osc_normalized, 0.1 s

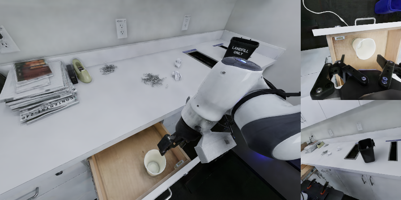R 542 -262 16, 26 -4 -97, 96 -13 26, 88. Camera 731 -171 448, -44 -56 -70, -82 57 6

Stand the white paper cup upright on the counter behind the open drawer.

[-0.001, -0.005, 0.004, -0.005, 0.001, -0.001, -1.00]
